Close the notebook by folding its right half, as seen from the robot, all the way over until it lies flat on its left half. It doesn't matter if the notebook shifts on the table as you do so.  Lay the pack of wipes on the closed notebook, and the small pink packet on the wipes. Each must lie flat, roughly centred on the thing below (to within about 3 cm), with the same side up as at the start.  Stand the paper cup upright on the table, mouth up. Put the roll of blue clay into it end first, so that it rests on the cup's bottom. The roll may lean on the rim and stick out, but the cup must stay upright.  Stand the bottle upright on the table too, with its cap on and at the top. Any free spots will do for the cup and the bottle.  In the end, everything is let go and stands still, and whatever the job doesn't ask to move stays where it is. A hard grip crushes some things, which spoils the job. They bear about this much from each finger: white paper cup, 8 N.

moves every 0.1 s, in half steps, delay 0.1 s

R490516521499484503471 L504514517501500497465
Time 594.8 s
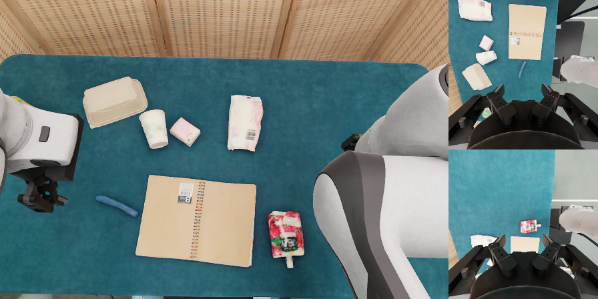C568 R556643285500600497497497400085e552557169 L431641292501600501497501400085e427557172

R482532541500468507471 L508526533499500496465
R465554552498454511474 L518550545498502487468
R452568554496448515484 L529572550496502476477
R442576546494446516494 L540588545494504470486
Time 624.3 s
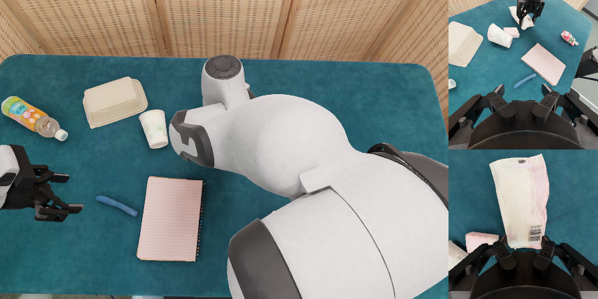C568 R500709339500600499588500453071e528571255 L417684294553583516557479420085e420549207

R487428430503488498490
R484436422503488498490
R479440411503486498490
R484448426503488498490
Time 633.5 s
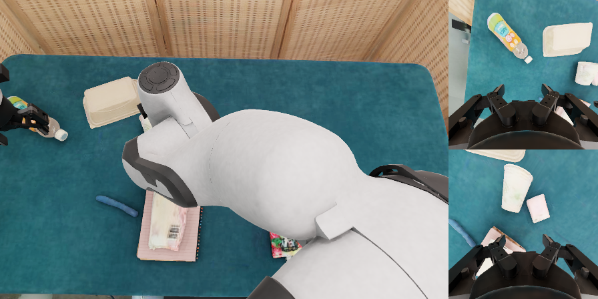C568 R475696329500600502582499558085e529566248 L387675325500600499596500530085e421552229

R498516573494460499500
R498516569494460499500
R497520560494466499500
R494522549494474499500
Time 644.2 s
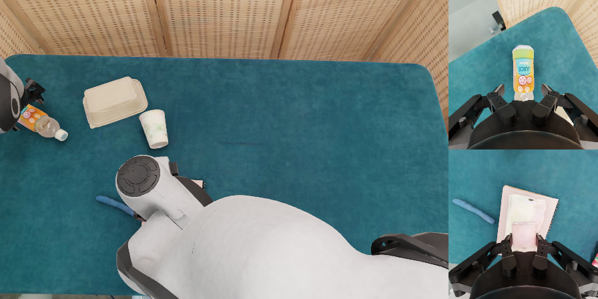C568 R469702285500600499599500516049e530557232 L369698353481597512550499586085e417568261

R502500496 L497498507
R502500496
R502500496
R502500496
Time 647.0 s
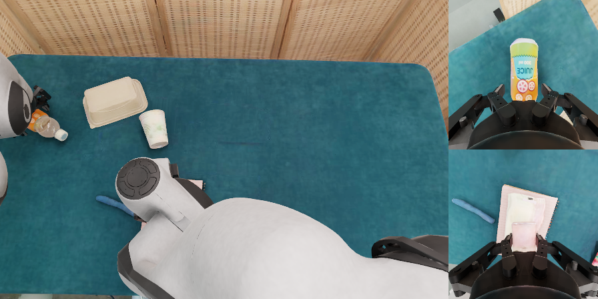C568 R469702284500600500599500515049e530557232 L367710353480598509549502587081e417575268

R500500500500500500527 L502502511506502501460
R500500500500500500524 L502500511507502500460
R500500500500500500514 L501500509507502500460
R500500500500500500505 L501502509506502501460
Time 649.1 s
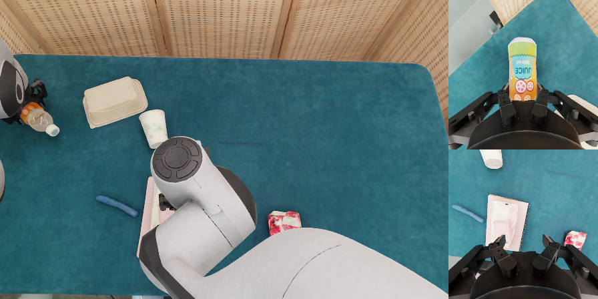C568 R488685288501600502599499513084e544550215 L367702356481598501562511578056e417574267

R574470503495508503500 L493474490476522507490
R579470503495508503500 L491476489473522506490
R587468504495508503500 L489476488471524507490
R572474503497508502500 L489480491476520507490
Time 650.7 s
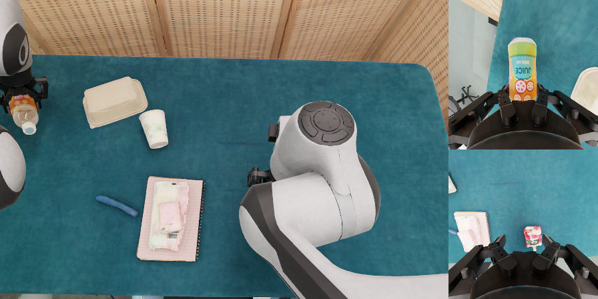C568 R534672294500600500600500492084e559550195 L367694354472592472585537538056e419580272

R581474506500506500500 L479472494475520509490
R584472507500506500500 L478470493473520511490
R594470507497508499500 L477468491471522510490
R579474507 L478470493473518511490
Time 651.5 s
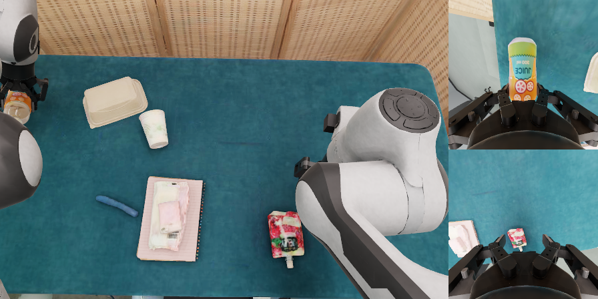C568 R557666296500600501598500482084e561551189 L365691354463584460589544512056e420585276

R552470506 L474462493469524511490
R527480504 L469460494463530513490
R514488503 L466456496458534513490
R509492503 L464456497456536513490
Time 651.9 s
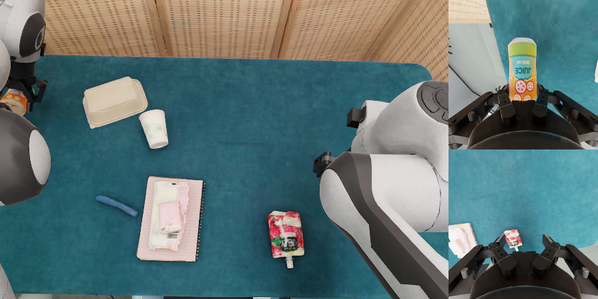C568 R564663297499600501598501479084e561551187 L363689354457578455589546494056e421588278

R509492503 L463456498456538513490
R509492503 L460456498454538514490
R509492503 L457456497455538516490
R509492503 L456456498455538516490
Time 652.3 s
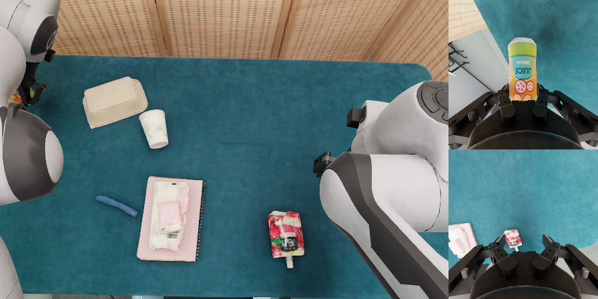C568 R564663296499600501598501480084e561551187 L360687354446568450584543468056e423592280

R509492503 L456458498455538516490
R508494504 L454458499455536516490
R507498503 L453460498455536516490
R504502502 L454462499453538517490
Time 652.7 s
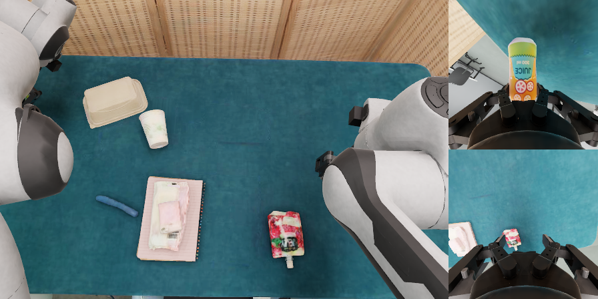C568 R565662297500600501598501481084e561551187 L356686354435557450574536444056e424595282

L456466498453538517490
L457468497455538516490
L461472495456538517490
L461476495458540516490
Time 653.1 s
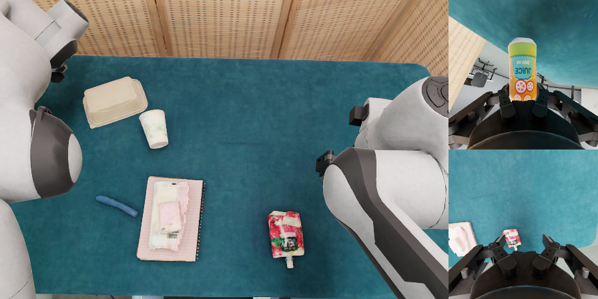C568 R565662297500600500598501481084e561551187 L351686355424544453561524424056e426598284

L462480497457540514490
L463484496458542513490
L469490497463538513490
L473492496467532512490
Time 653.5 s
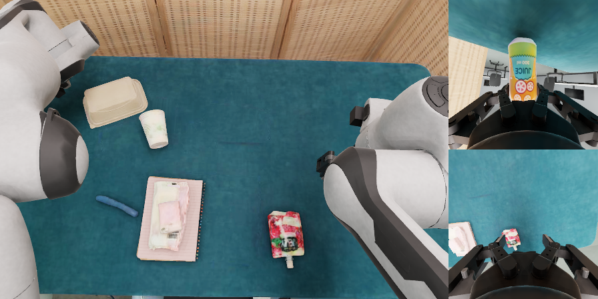C568 R565662297500600500598500481084e561551187 L347688355414533461544509411056e427599284

L478486496476524511490
L482484498485516510490
L484482501491510508490
L486482500496508508490
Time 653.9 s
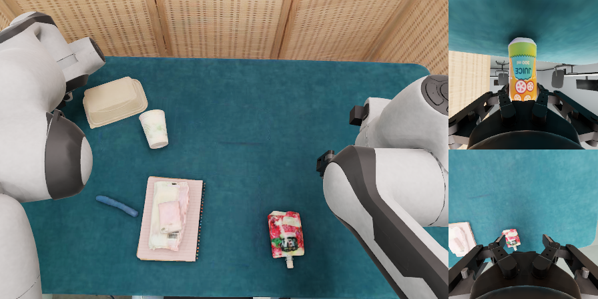C568 R565662297500600500598500481084e561551188 L346691354410528466535500406056e428599284

L486486500496506508490
L486490500498506508490
L486494500498506508490
L486498500498506508490
L486498500498506508490
L486498500498506508490
L486498500499504506490
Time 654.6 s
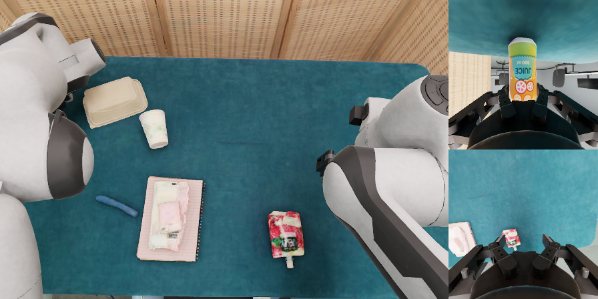C568 R565662297500600500598500481084e561551188 L346691355410527467534499406056e429599284

L486498497499504506490
L486498497499504506490
L486498497499504506490
L486498497499504506490
L486498497499504506490
L486498497499504506529
L486498497499504506529
L486498497499504506529
L486492497500504507522
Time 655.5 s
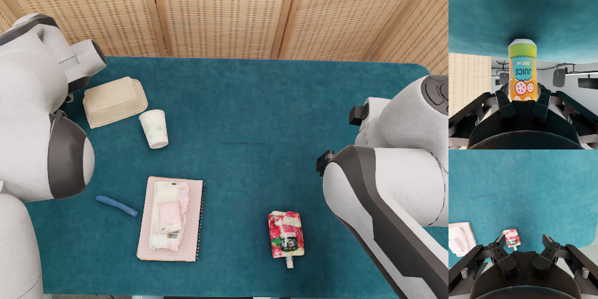C568 R565662297500600500598500481084e561551188 L346692355410527467534498406067e429600285

L486484500500504507514
L491478504502502506506
L495478503502502506500
L498478504502502506500
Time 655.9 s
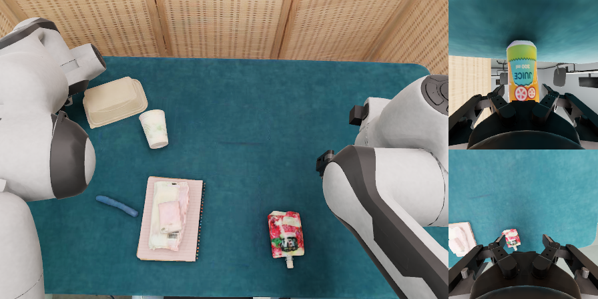C568 R565662297500600500598500481084e561551188 L345693354409526467533498406085e429601285

L498478504503502505500
L498478504503502505500
L498478504503502505500
L498478504502502506500
L498478504502502506500
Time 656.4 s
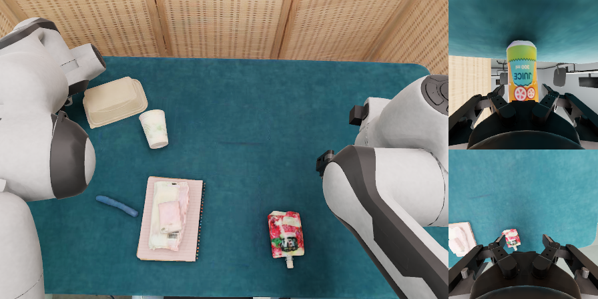C568 R565662297500600500598500481084e561551188 L344693354409526467533498406085e429601285

L527472508
L557468513
L579462514
L598458509502496503500
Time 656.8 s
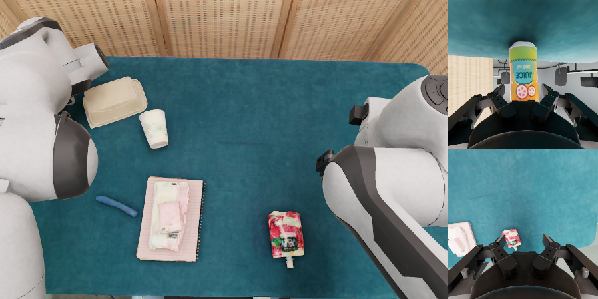C568 R565662297500600500598500481084e561551188 L347692356408525469531498405085e430601285

L605458499506492501500
L607460491506488498500
L576466488504488499500
L575470483511476495500
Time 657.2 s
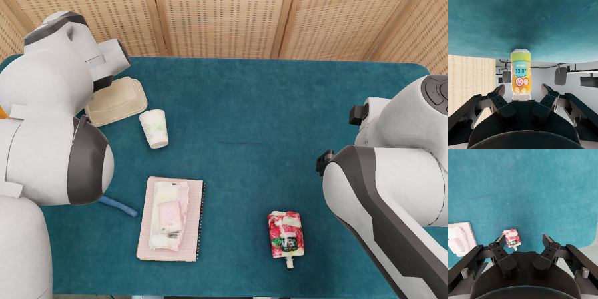C568 R565662297500600500598500481084e561551188 L362689358408525470531499405085e436599284

L579474481521464491500
L561476483518468491500
L570474487519464489500
L583476483524458489500
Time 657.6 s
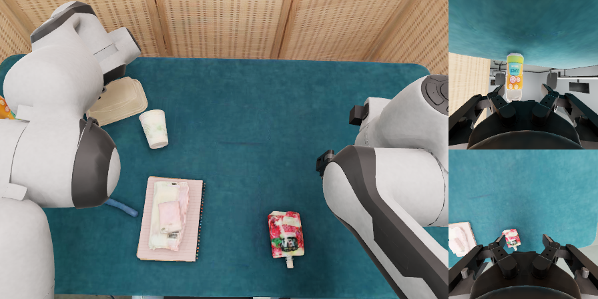C568 R565662297500600500598500481084e561551188 L372688356413531462541505409085e439599283

L569478485518464491500
L578480487519462489500
L587482486521458488500
L570486487516466492500
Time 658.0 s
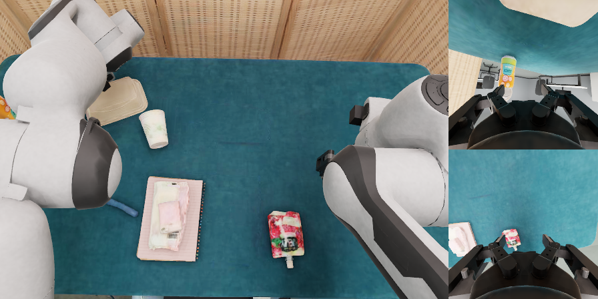C568 R565662297500600500598500481084e561551188 L382687355422540452556511418085e439599283

L576486488518464491500
L585488484521458488500
L569490485517464489500
L577486485518462488500
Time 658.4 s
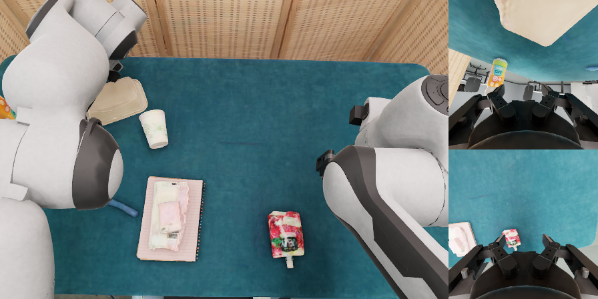C568 R565662297500600500598500481084e561551188 L392686353432549445569516429085e440599283

L584486482520458487500
L571484484517466489500
L577482482518464488500
L587480478519458485500
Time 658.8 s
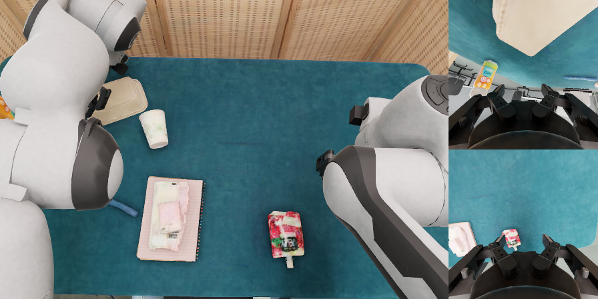C568 R565662297500600500598500481084e561551188 L402687352444558441580519442085e440598283

L572480478516466487500
L578478477517462486500
L587480471519458485500
L570482472514466486500
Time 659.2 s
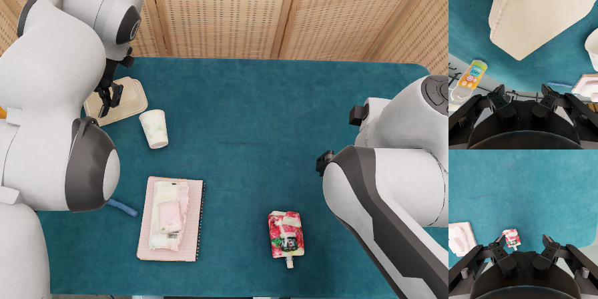C568 R565662297500600500598500481084e561551188 L412688351457567440589520458085e439596282

L577484471519466485500
L585488469522462483500
L572488471517468486500
L578488465519466485500
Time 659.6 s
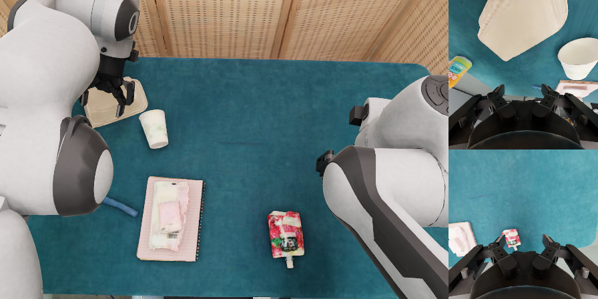C568 R565662297500600500598500481084e561551188 L423688349471575440595518476085e439591280

L587490464522462483500
L570490468517468486500
L577490463519466485500
L585494462522462483500
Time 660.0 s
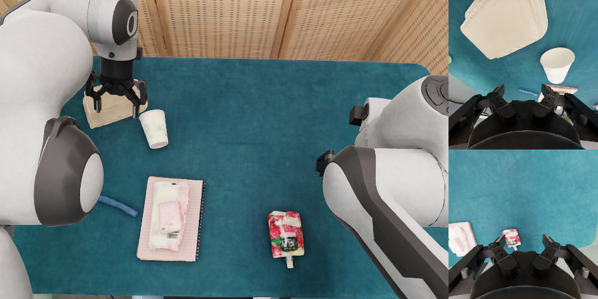C568 R565662297500600500598500481084e561551188 L433690348484582445599514492085e438585276

L570492465517468486500
L573494461517468486500
L573496461519466485500
L570498465517468486500
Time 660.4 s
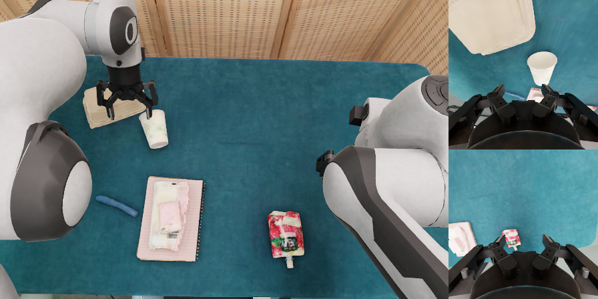C568 R565662297500600500598500481084e561551188 L442692346497588452599508509085e438579271

L560504464512476489500
L550506467509482492500
L543508471507486493500
L539508476506490494500
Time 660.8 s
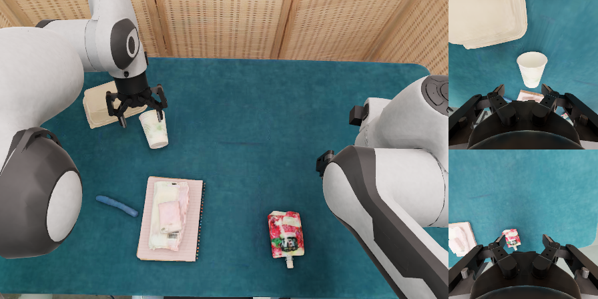C568 R565662297500600500598500481084e561551188 L449695343506591458598504521085e438575268

L536502478504492495500
L533498481504492495500
L532496483504492495500
L531496482504494495500
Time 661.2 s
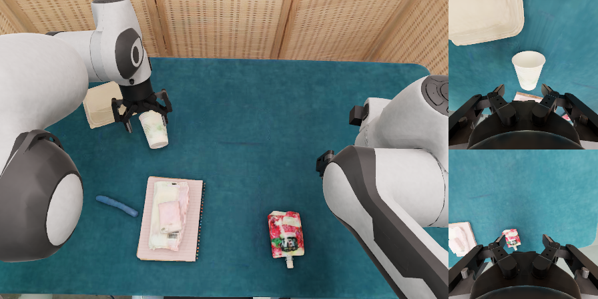C568 R565662297500600500598500481084e561551188 L452698342508591460597502524085e438574267

L529496483504494495500
L528492484504494495500
L523488484501496494500
L520484487
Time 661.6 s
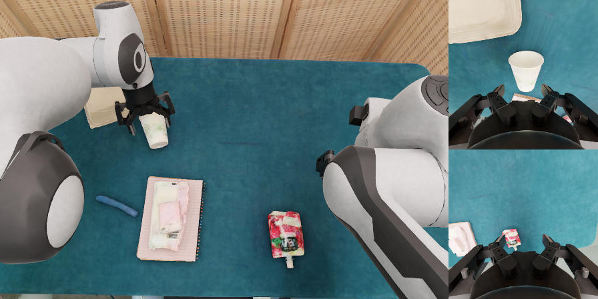C568 R565662297500600500598500481084e561551188 L453700342509592461597502526085e439574267

L518482488
L518482488
L518482488
L518482488
L514484488
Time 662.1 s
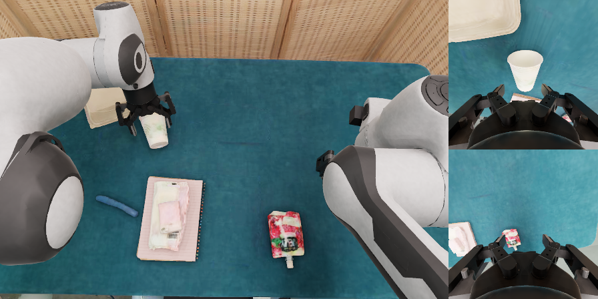C568 R565662297500600500598500481084e561551188 L454700341510592462596501526085e439574267

L511488491
L506494494
hold
hold
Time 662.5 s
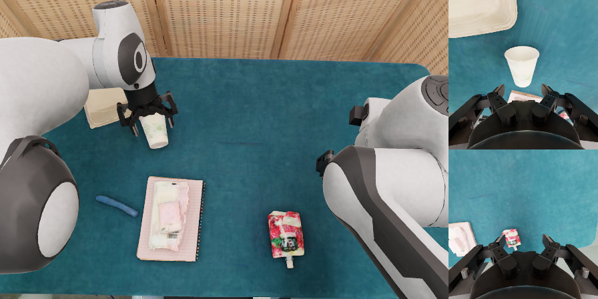C568 R565662297500600500598500481084e561551188 L456698340511592462596499527085e439572265

L498504501
L498504501
L499504503
L499504503
L499504503
L499504503
L499504503
L499504503
L499504503
L499504503
L499504503
L499504503
L499502503
L499502503
hold
L499500503
L499500503
L501524509
L502548513
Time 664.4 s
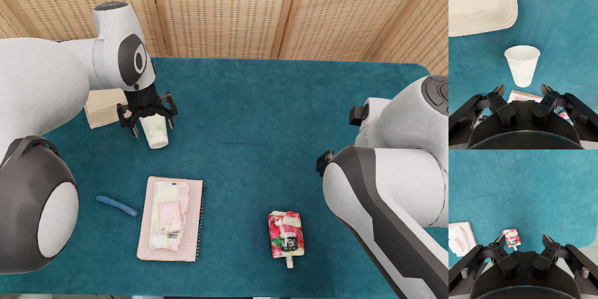C568 R565662297500600500598500481084e561551188 L456698340511592462596499527085e439572265

L500558514
L500558514
L501544519500500500493
L501530523500502500493
